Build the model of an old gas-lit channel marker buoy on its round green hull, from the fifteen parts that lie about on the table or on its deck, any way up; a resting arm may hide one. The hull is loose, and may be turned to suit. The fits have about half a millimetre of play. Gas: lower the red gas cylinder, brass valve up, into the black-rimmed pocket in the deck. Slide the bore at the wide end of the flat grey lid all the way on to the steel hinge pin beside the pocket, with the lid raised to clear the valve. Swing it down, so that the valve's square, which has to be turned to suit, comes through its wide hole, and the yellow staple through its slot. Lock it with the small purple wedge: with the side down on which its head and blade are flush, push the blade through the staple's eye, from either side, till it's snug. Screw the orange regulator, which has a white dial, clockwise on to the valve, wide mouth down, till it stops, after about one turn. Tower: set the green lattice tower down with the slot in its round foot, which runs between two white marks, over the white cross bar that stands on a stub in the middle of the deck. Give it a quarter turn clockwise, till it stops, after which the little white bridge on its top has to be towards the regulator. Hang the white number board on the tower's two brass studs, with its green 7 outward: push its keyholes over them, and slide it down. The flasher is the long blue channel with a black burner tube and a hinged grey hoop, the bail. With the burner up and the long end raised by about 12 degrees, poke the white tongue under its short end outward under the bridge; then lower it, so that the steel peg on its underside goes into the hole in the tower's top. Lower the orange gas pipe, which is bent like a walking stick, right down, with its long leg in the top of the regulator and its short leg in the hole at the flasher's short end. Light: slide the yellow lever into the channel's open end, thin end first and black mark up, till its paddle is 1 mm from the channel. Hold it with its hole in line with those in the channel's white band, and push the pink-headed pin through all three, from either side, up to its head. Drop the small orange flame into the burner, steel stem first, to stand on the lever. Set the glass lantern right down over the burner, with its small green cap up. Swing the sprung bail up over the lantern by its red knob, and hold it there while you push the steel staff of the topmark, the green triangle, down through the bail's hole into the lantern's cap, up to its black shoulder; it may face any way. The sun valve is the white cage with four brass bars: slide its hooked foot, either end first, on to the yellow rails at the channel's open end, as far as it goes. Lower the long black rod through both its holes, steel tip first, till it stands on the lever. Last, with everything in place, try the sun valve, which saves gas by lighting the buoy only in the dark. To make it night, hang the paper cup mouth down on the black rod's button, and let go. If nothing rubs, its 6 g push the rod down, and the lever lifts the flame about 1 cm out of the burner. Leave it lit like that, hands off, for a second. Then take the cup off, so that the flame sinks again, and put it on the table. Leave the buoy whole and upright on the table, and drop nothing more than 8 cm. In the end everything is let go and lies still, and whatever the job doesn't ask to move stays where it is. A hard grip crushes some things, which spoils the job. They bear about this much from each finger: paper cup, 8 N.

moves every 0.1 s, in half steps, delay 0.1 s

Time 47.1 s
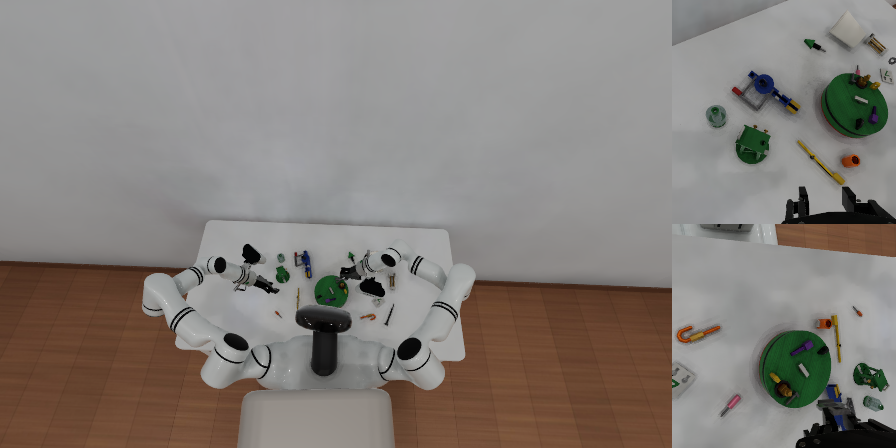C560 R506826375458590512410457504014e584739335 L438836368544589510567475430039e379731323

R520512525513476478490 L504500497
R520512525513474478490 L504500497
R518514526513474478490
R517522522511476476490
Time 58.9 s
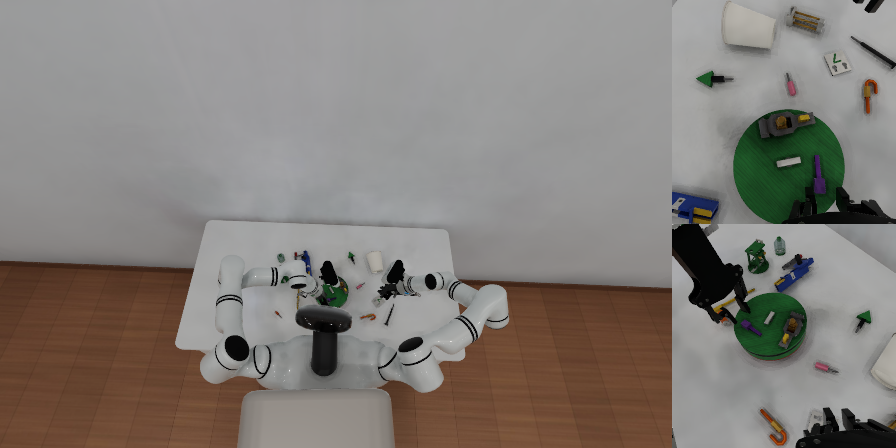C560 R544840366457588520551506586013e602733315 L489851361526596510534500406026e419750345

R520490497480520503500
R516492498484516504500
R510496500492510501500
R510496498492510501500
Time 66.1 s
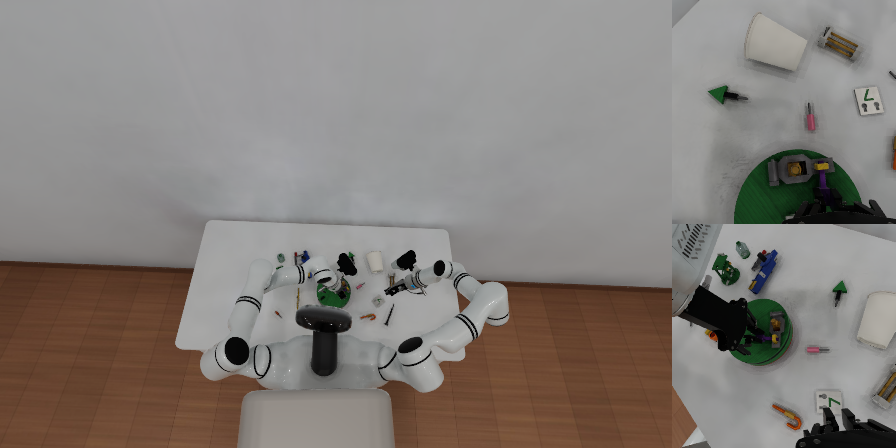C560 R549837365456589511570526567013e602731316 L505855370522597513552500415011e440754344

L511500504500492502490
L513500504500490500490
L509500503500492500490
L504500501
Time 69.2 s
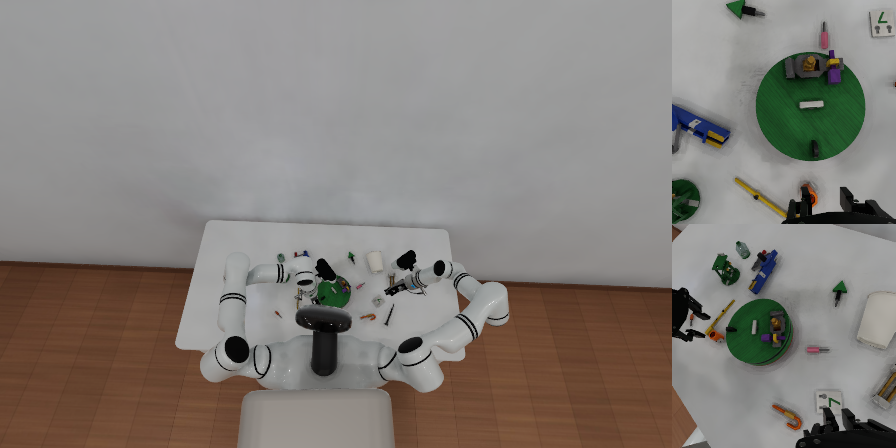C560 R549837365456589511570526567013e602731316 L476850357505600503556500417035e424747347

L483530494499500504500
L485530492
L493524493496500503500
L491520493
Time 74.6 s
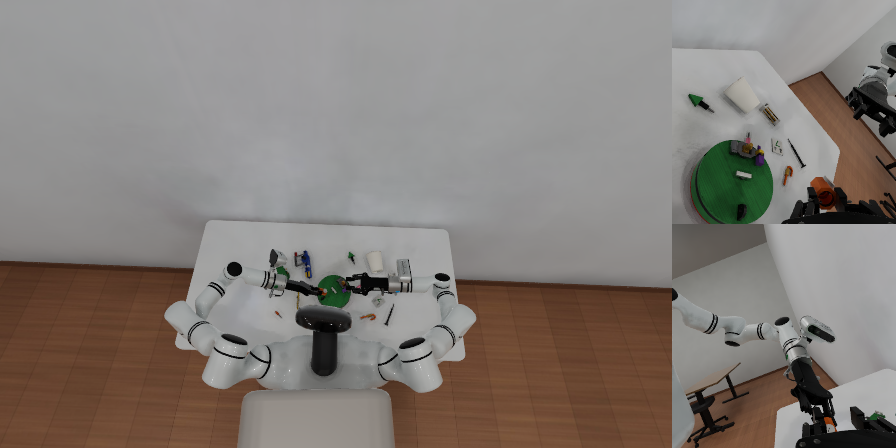C560 R506804360400504503504528596033e587770313 L484820359588548497535431436022e388766315

R474492500503498506500 L512468500490496473490
R494498501 L517454504491496465490
L510472500491498479490
L512474498491500481490
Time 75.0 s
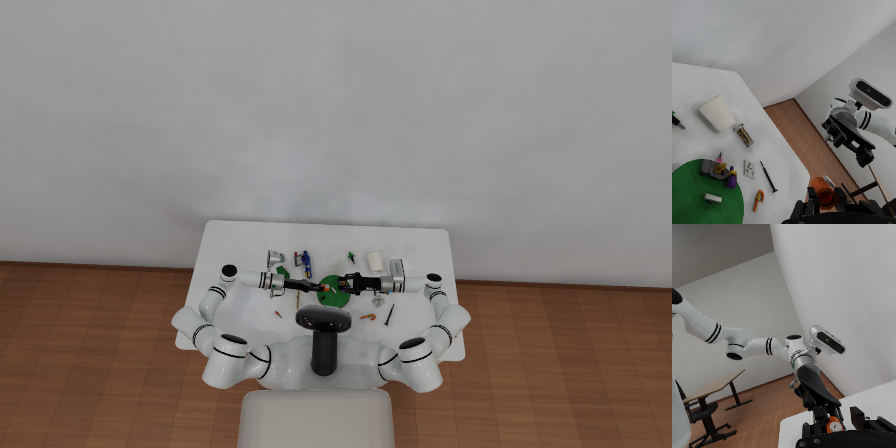C560 R501802359400500502502526596033e584773314 L487813359596529497522422442022e392772314

L510466502494498477490
L512468502492498477490
L508482501496500486490
L506484501498500488490
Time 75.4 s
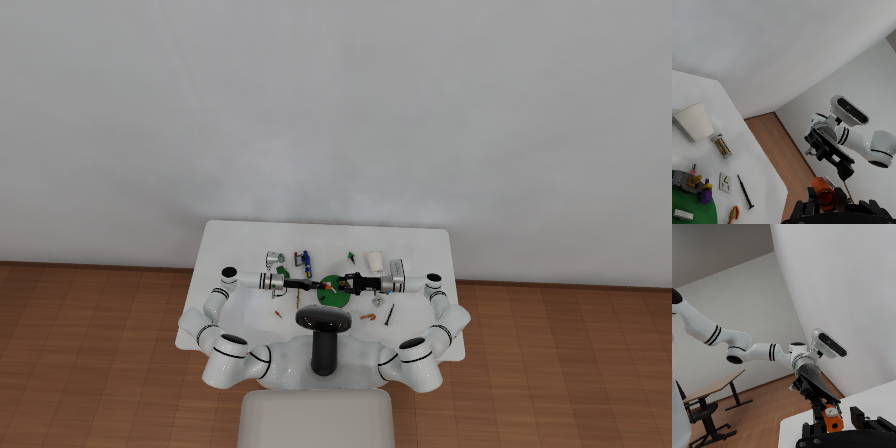C560 R501802359400500502502526596033e584773314 L489808359599516497512417446022e396775314

L504480501496500486490
L506482501496500486490
L507482503498500488490
L507482503496500488490
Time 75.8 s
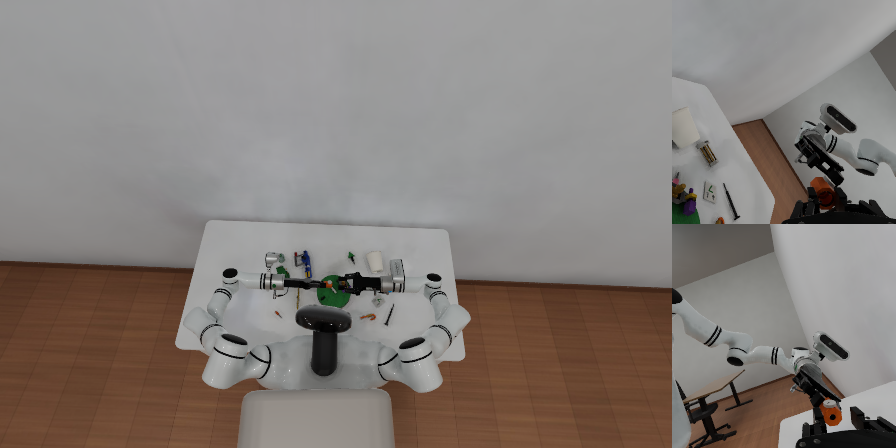C560 R501802360400500502502526597033e584773314 L490805360600507497504415448022e399776315

L507482503496500488490
L504486501499500492490
L502492500
hold
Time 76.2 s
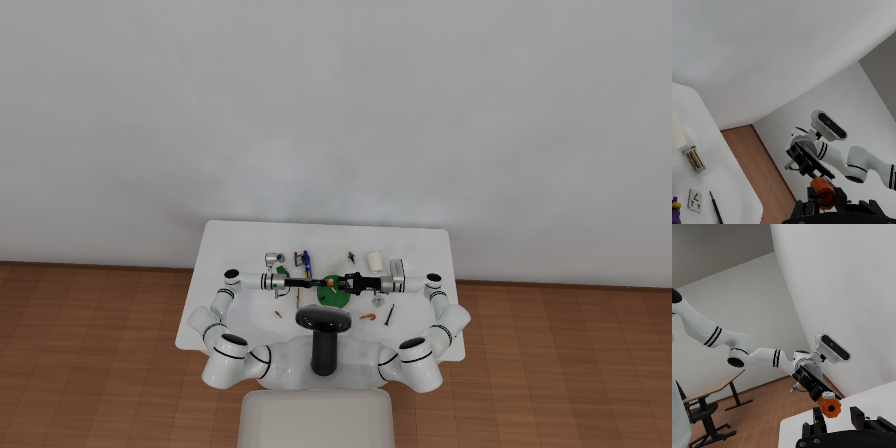C560 R501802360400500502502526597033e584773314 L491802360600501497499413450022e401777316

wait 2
R486500502
R474500502
R472500500
R478502499
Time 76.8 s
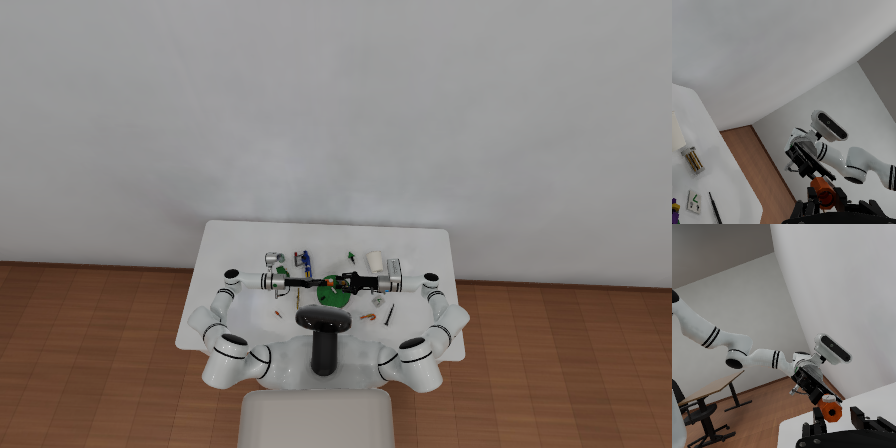C560 R498802360400500502502526597033e583773314 L491802360600501497499414450022e401777316

R484504498
R486502498
R484502498
R484502498
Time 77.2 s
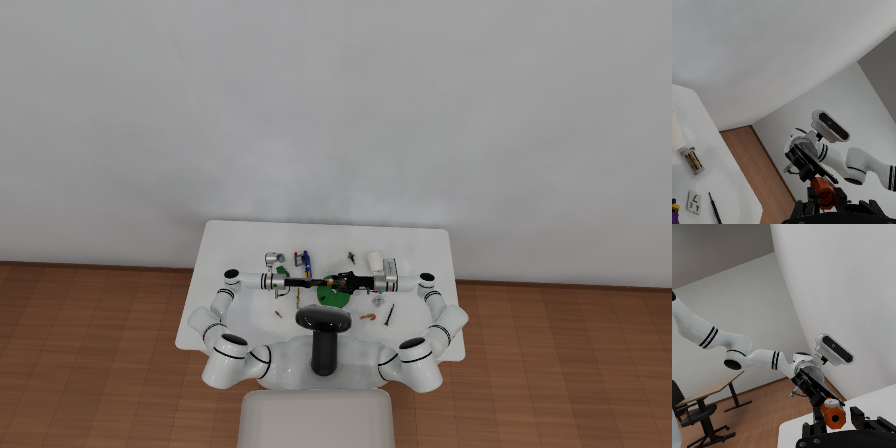C560 R494802360400500502502526597033e583774314 L491802360600501497499414450022e401777316

R485504496
R491502497500500500476
R498502498500500500476
R500504498500500500485
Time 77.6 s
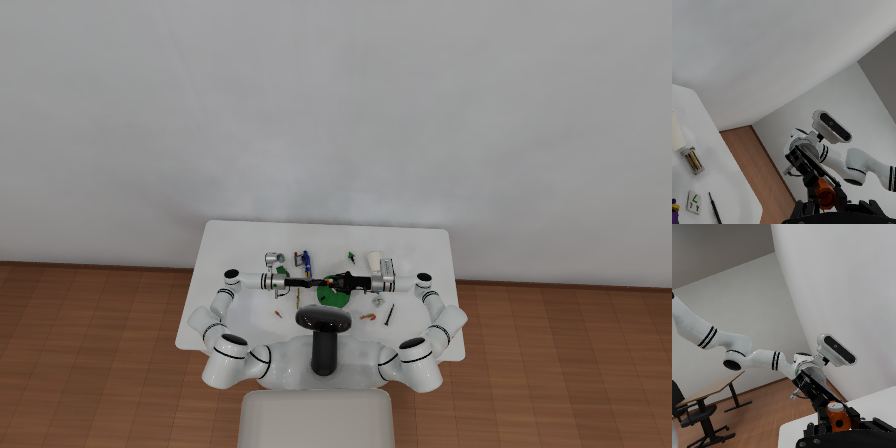C560 R492802360400499502502526597023e582774314 L491802360600501497499414450022e401777316

R500504500500500500488
R500502500500500500488
R500502500500500498488
hold
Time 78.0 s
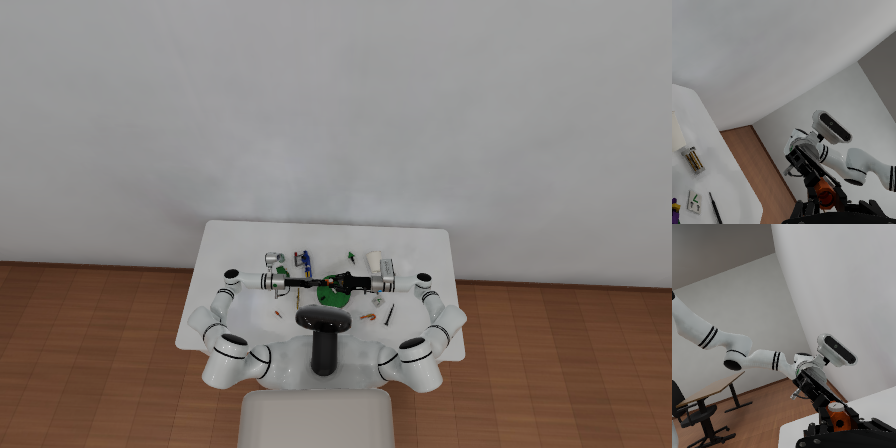C560 R492802360400499502502526597022e582774314 L491802360600501497499414450022e401777316

hold
hold
hold
hold
L500500500500500500514
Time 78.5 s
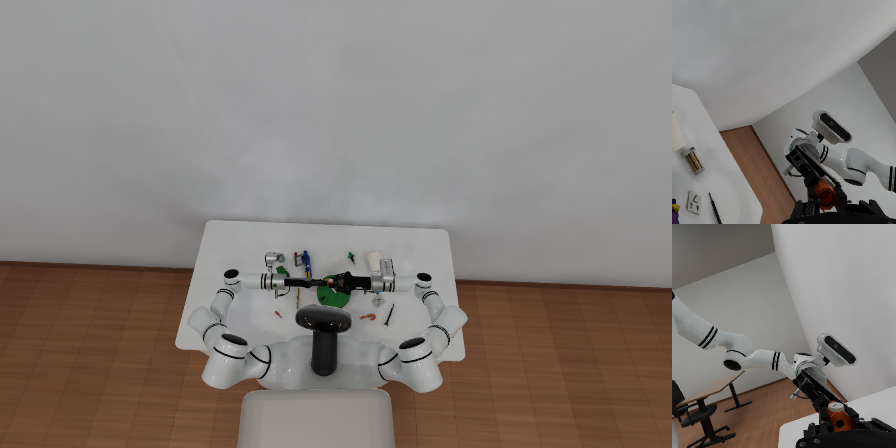C560 R492802360400499502502526597022e582774314 L491802360600501497499414450022e401777316

L500500500500500500511
L500500500500500500507
R500494500
R500494500
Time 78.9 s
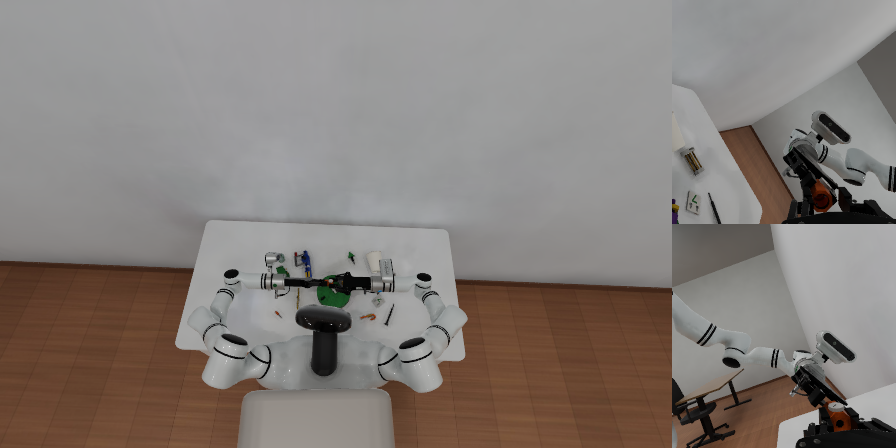C560 R492803360400501502502526597022e582774314 L491802360600500497499414450032e401777316

hold
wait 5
L470502503
L440504503
L450502506500498502500
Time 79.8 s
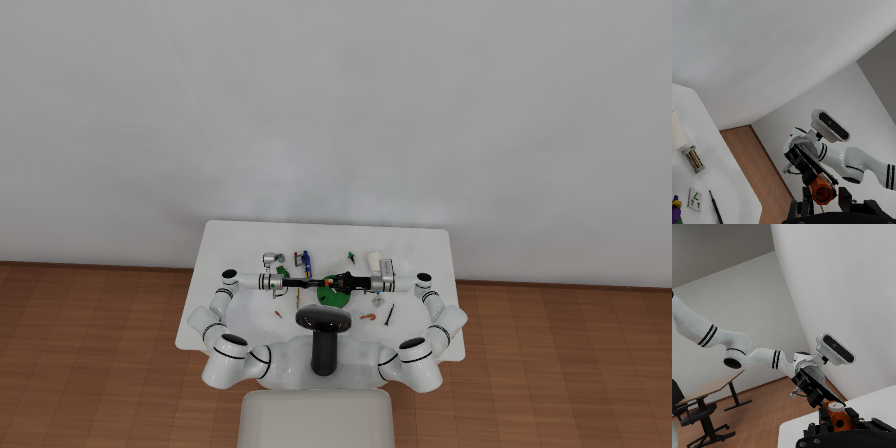C560 R492802360400500502502526597022e582774314 L487802360600500497499414450032e400776316

L458516506505498517500
L449532508509498531500
R505514505492502487490 L439544511512496539500
R508526513484504472490 L445544510512496539500
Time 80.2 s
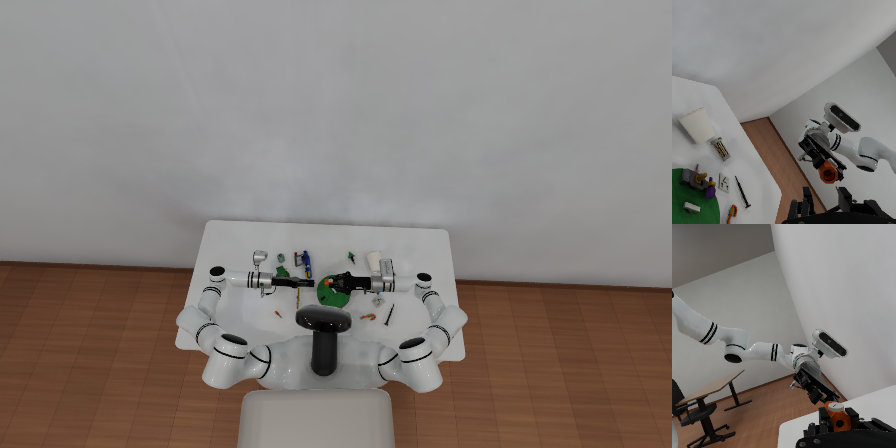C560 R492803360400502502503527596022e583773314 L477806361599515498512416446032e394772315

R513532516485504466490 L447544510512496539500
R515532518485504466490 L447544512512498539500
R513532518485504466490 L447542512510500539500
R513528518487504466490 L447542512510500537500
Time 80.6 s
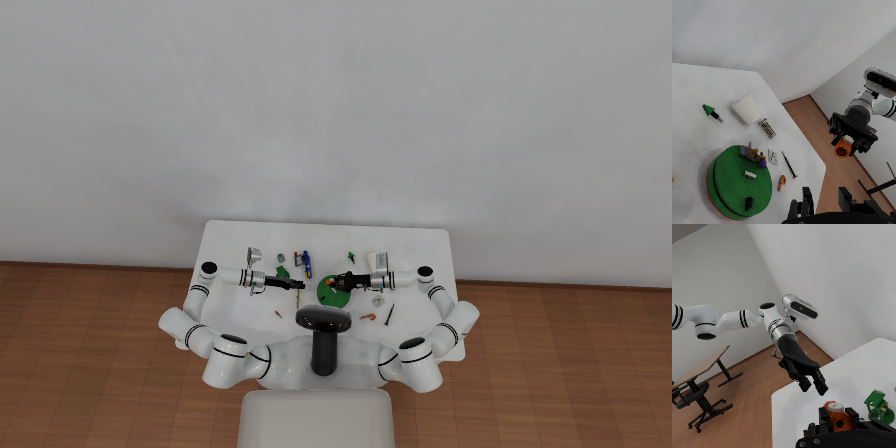C560 R494809363403524503513540591022e590765315 L467815363591542501534427441032e385765312

R513528518487506466490 L447542510512500537500
R513528520487508466490 L447542510512500539500
R513526520487508466490 L447540510510502539500
R512524523489508465490 L447538512510502539500
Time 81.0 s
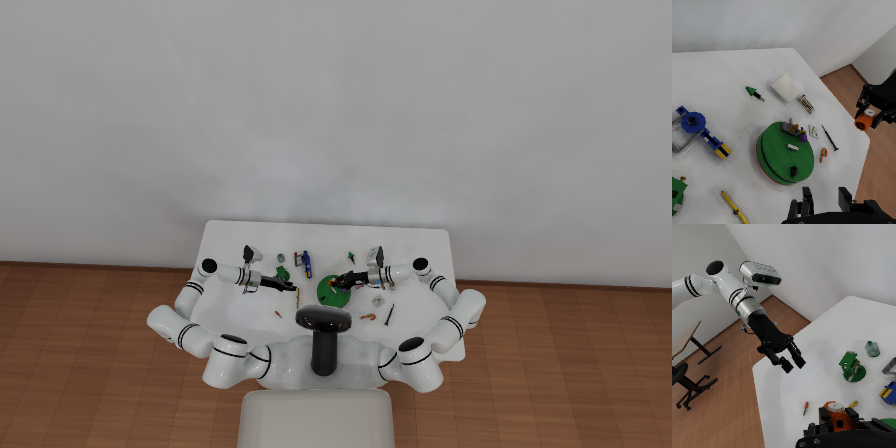C560 R496816365412548503529547583022e593754321 L457824365576564505552443436032e380757311

R510524523491508465490 L449536514510504537500
R510522523491508467490 L449536514510504537500
R510520525491510467490 L451536513510504539500
R508522525491510467490 L453536513510506539500
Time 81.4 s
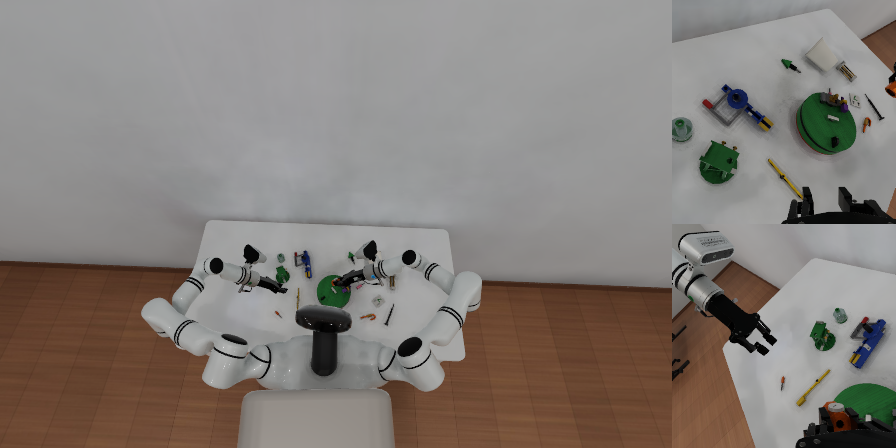C560 R499823368427569503548548574022e589741330 L446833366556583507564463433032e378751314

R506520523493510469490 L472518512507504521500
R506520525495510466490 L493500509505502505500
R504518526495510466490
R500518526495512468490e434476534
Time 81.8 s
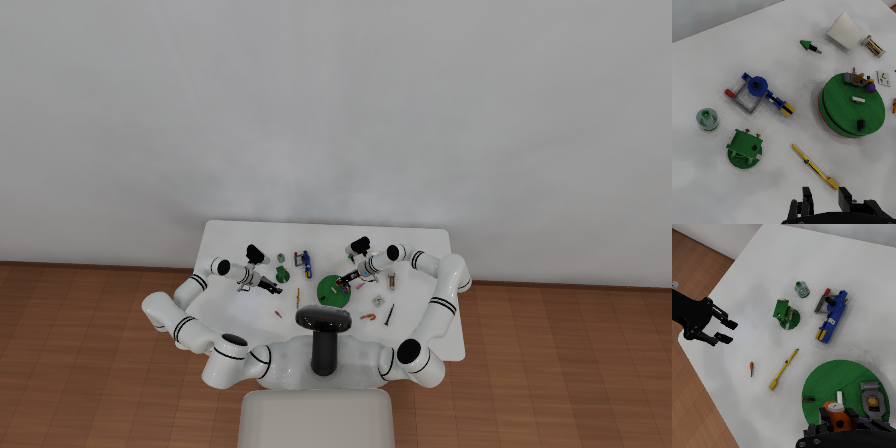C560 R502829372447585502566540563022e579730338 L442837368545589510567474430032e378747316

R500522524497512468490e433488528
R504528516495510466490
R504526516495512466490
R501524518497514468490
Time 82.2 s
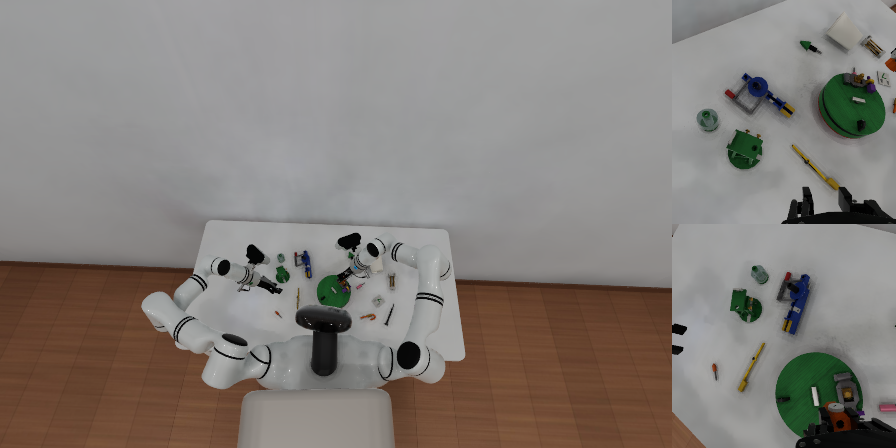C560 R505835376469595502582525552022e564727344 L442836368545589510567474430032e378747316

R500524516497514468490e421524514
R502524516497512468490e422540508
R503520506497506480490
R498520500498502490490
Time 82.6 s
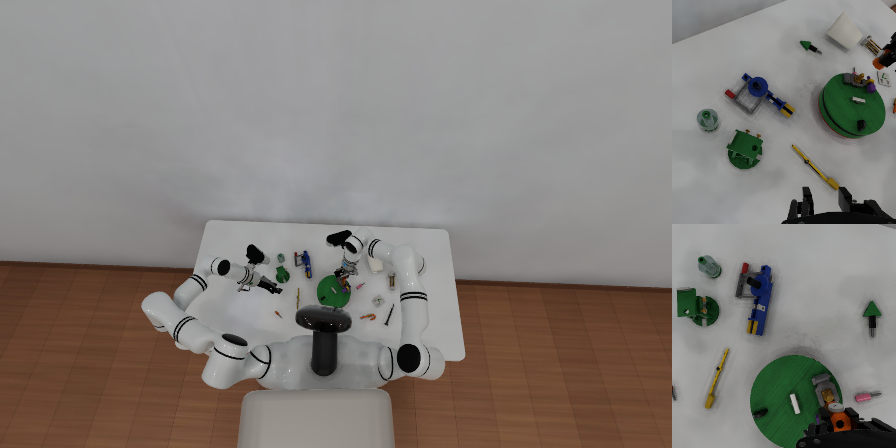C560 R506839379491600502590508542022e549730347 L442836368545589510567474430032e378747316

R499520504499504494490
R501520504499502494490e488534498
R501516504501502494490e493536497
R508520499499504494490
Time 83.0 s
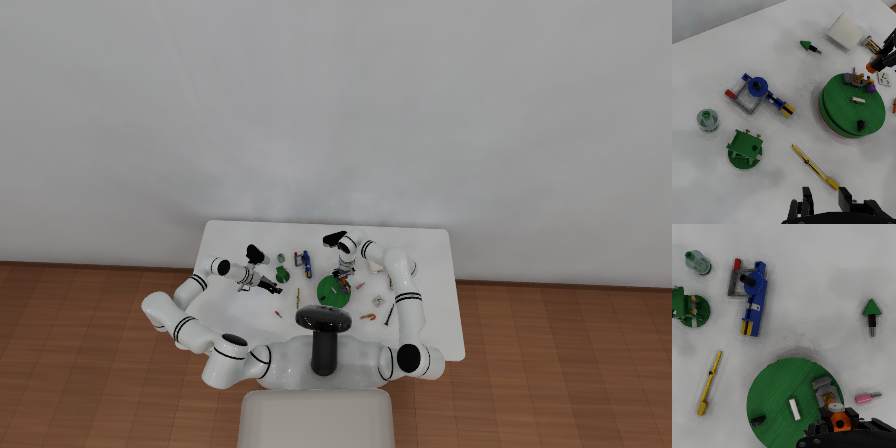C560 R506842380495600502592504540022e544735347 L442836368545589510567474430032e378747316

R506518499497502494490
R503516504499502494490
R498512502
R498506500e502518498
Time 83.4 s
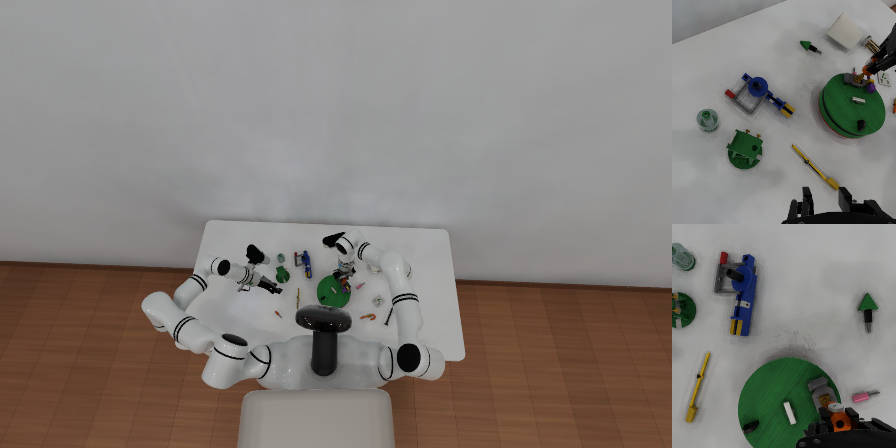C560 R507846380499600500593501538022e542739347 L442836368545589510567474430032e378747316

Re506514499
R506504499
hold
hold
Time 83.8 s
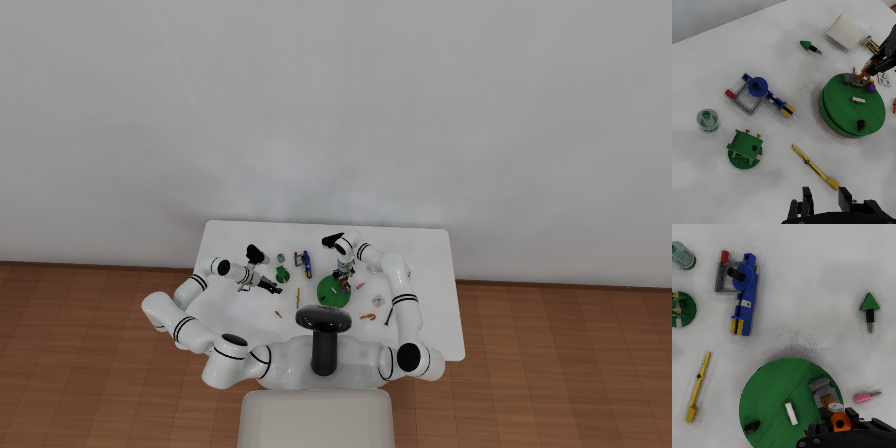C560 R507846380499600500593501538022e542741346 L442836368545589510567474430032e378747316

hold
hold
hold
hold
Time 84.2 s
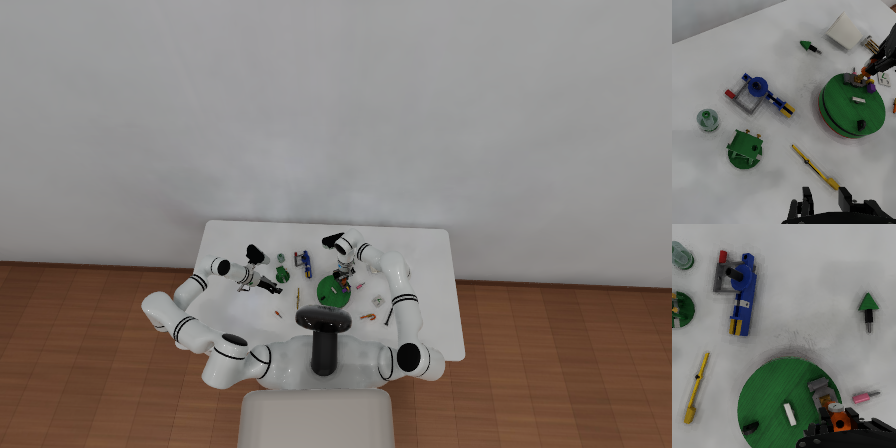C560 R507846380499600501593500538022e542741346 L442836368545589510567474430032e378747316

hold
R500506500
R500512502
R500512500
R500508500
R500506500
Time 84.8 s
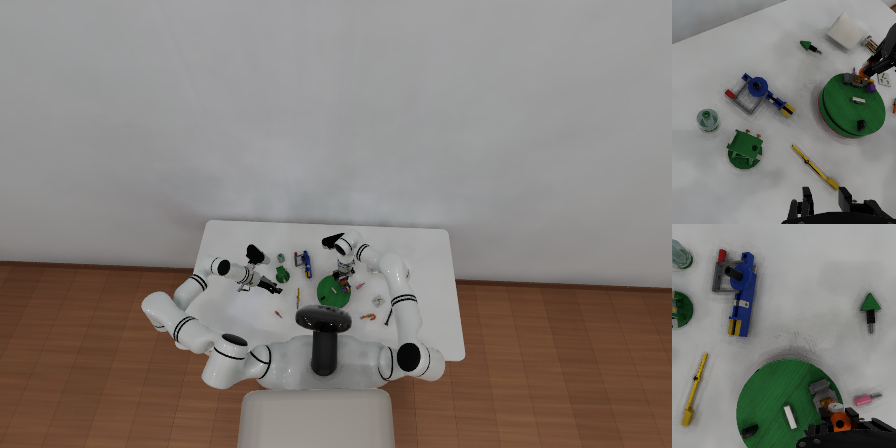C560 R507848380499600501592500538022e541742346 L442836368545589510567474430032e378747316

R500506500
R500508500e506516497
R502508500e506518497
R503512495
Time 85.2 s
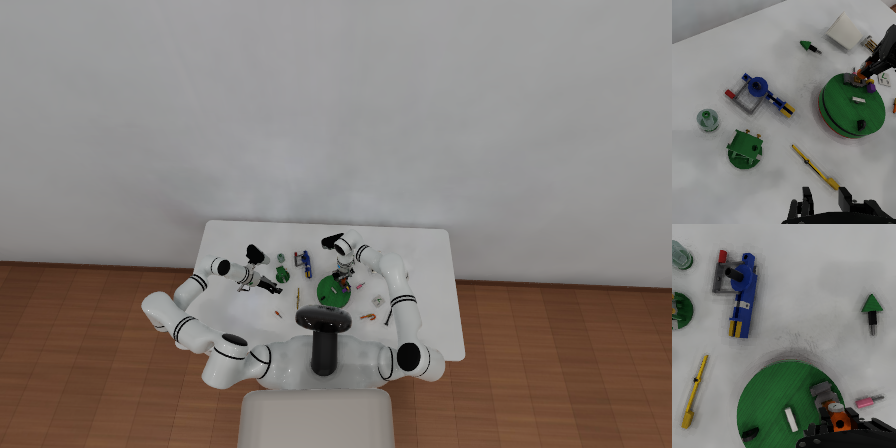C560 R506848381499600501592500538022e541744346 L442836368545589510567474430032e378747316

R502510498
R500508500
R500508500
R500506500
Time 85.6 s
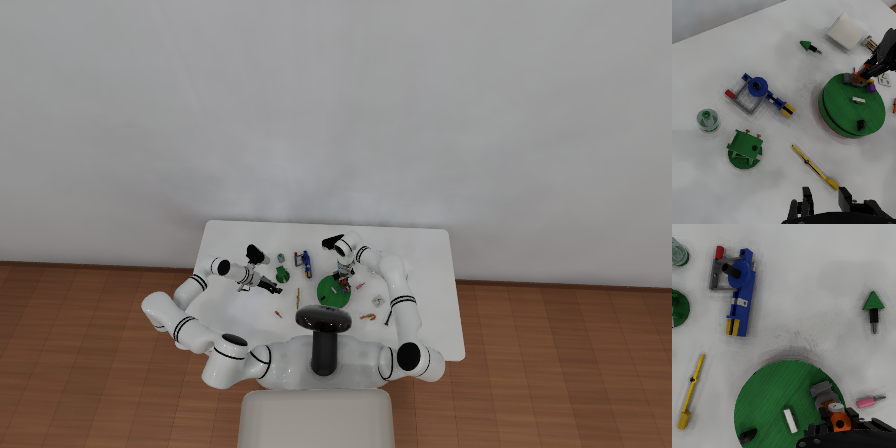C560 R507850380499600501592500538022e541745345 L442836368545589510567474430032e378747316

R500500500
hold
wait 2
R500502500500544500490
R500502500500588500490
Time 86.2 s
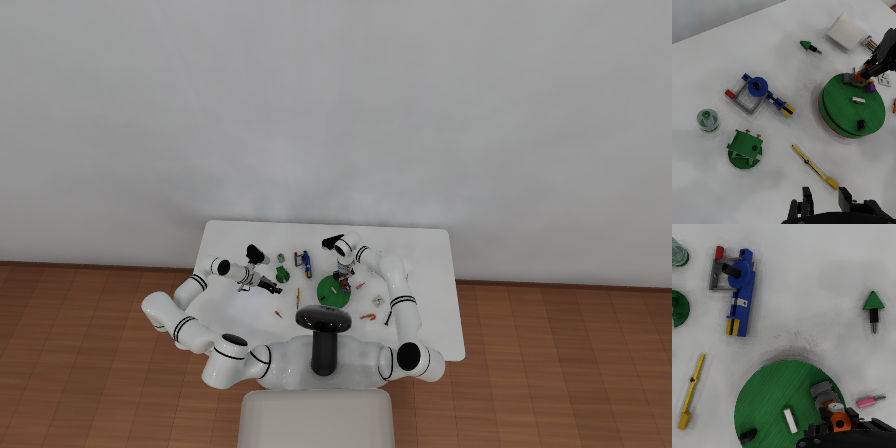C560 R507850380499600501595500531022e541745345 L442836368545589510567474430032e378747316

R500502500498596500490
R500502500498594500490
R500502498500596500490
R498502498500596500490
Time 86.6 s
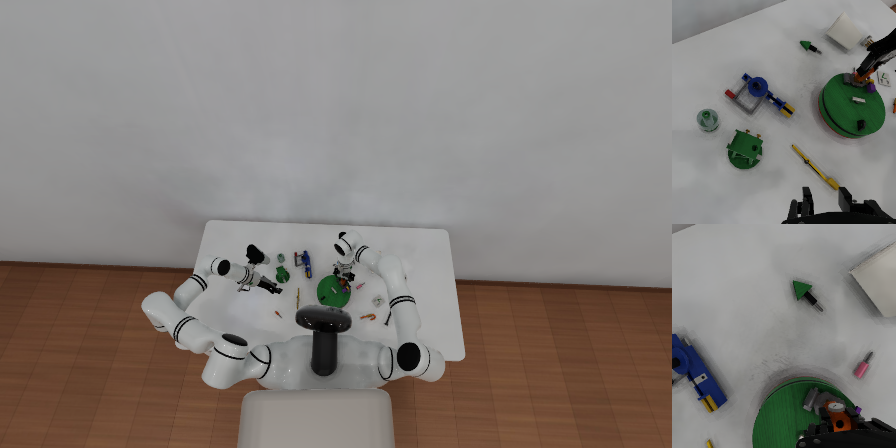C560 R507850380500600500591500458022e540746345 L442836368545589510567474430032e378747316

R498502500500594502490
R498502500500596502490
R498502500500594502490
R496502501500594502490
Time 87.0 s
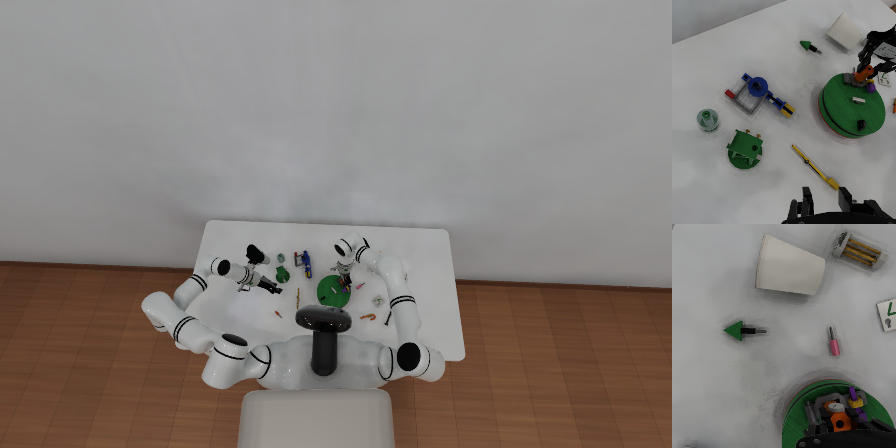C560 R507851380500600500537500407022e540745345 L442836368545589510567474430032e378747316

R496502501500596502490e500510498
R496502503500596502490e500512498
R500504498498594500490
R500504498498596500490
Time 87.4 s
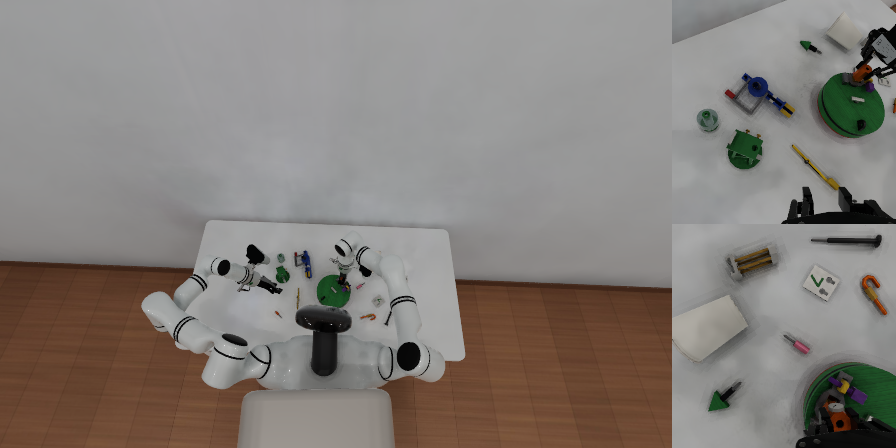C560 R507851381499600501463501407022e541746345 L442836368545589510567474430032e378747316

R500502498498596500490
R500502498498594500490
R500502500500596500490
R500502500500596500490
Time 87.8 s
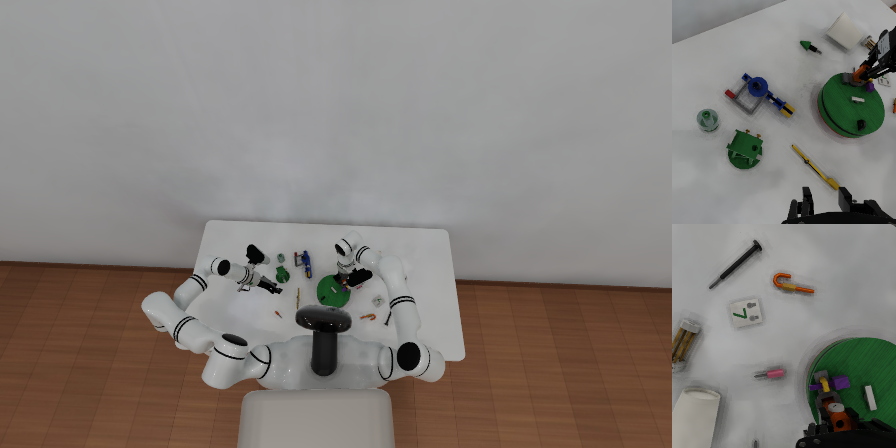C560 R507851380499600500409500459022e540747345 L442836368545589510567474430032e378747316

R500502500500594500490
R502502500500596500490
R500502500500594502490
R502500500500594502490
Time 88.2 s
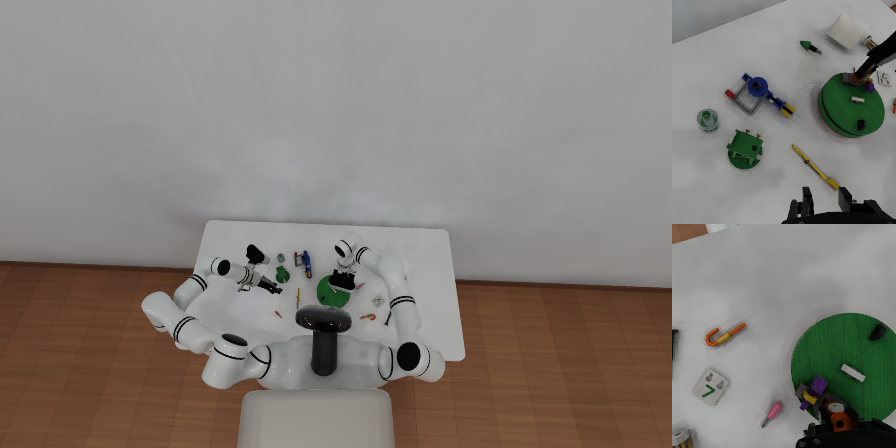C560 R506852380499600501406499533022e540746345 L442836368545589510567474430032e378747316

R502500500498596500490
R502500500498596500490
R502502500498596500490
R502502500498594500490
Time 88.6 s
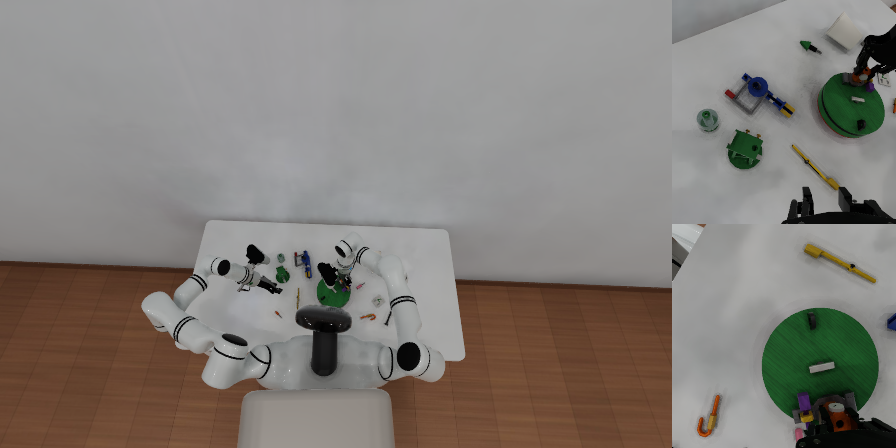C560 R506852380499600501454499589022e541746345 L442836368545589510567474430032e378747316

R504502499500572498490
R504502499500548498490
R504502497500542498490e502512498
R504502497500544498490e504512497
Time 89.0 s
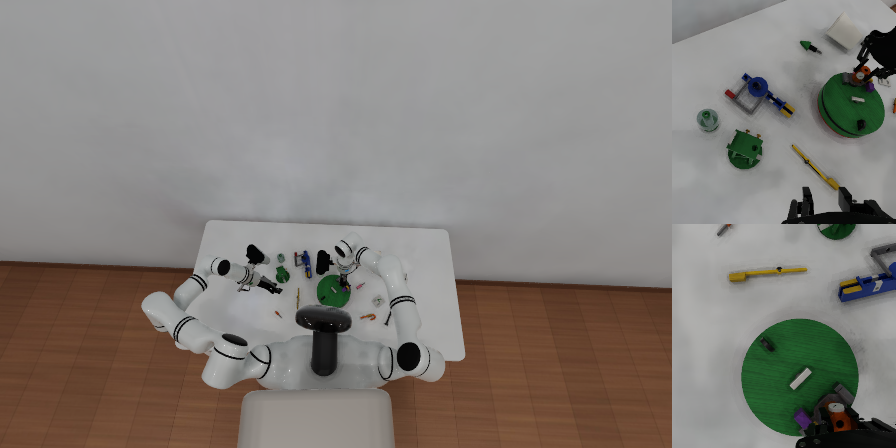C560 R506852381499600501505499600022e540746345 L442836368545589510567474430032e378747316

R503504495498544500490
R504502497498544500490
R504502497498544500490
R504502497498544500490
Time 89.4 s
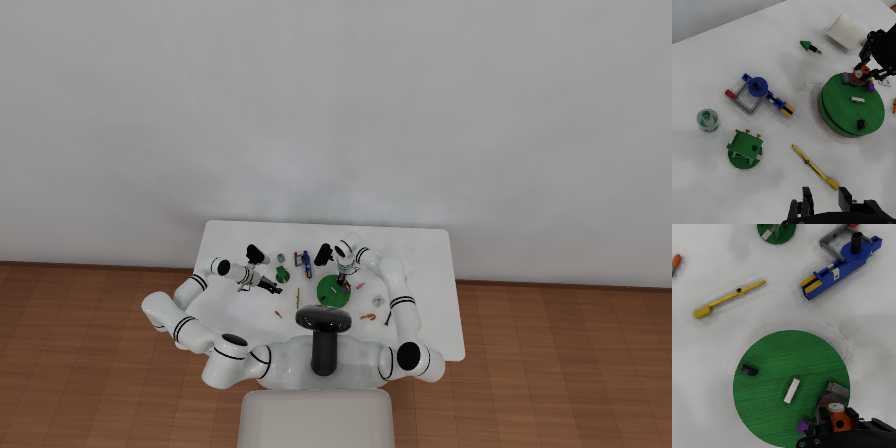C560 R506852381499600501538500592022e541747345 L442836368545589510567474430032e378747316

R503502495500524498490
R503502495
R500500500500500500490
hold
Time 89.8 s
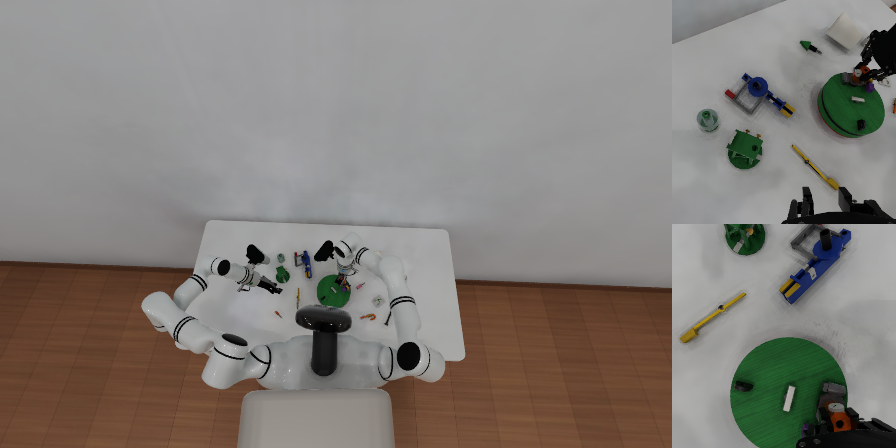C560 R506852381499600501551499586022e541747345 L442836368545589510567474430032e378747316

hold
hold
R500500500500500500514
R500500500500500500512
R500500500500500500509
